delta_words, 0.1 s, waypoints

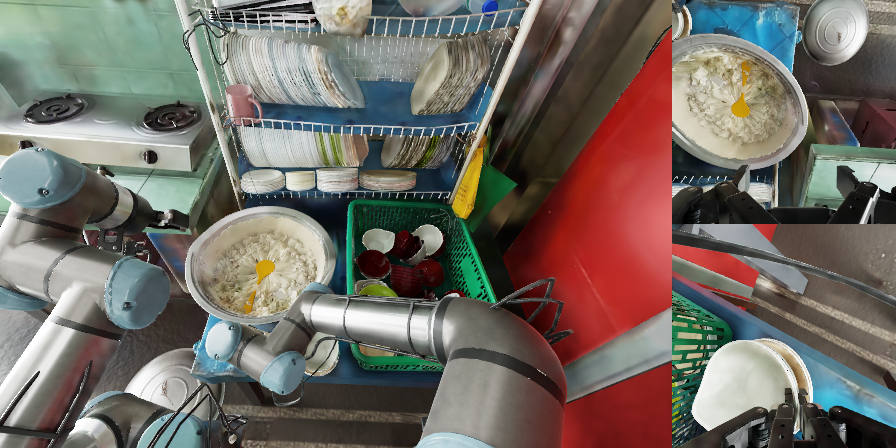R -71 884 294, 41 89 19, -81 46 -37, 6. L -359 523 444, -3 87 49, -100 0 -5, 87. Camera 964, 2 75 66, 100 -3 0

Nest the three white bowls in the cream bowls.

R left 1 down 2 near 1 tipaway 0 open 21
